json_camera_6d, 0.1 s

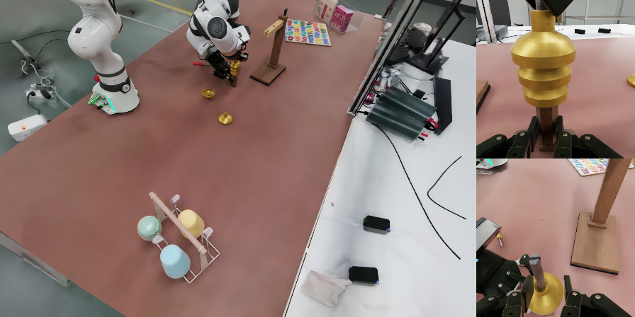R -4 -477 1220, 21 -11 97, 93 31 -17, 40. L -26 -411 1333, 65 76 -10, -70 53 -48, 25. Camera 859, 7 -59 -80
{"right": {"position": [-0.004, -0.477, 1.220], "rotation": [0.288, -0.943, -0.165, 0.935, 0.314, -0.167], "gripper": 0.040}, "left": {"position": [-0.026, -0.411, 1.333], "rotation": [0.313, -0.378, -0.871, -0.697, 0.533, -0.481], "gripper": 0.025}}

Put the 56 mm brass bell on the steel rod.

{"right": {"position": [-0.029, -0.459, 1.177], "rotation": [0.271, -0.949, -0.159, 0.947, 0.292, -0.130], "gripper": 0.079}, "left": {"position": [-0.026, -0.411, 1.333], "rotation": [0.311, -0.378, -0.872, -0.697, 0.533, -0.480], "gripper": 0.000}}
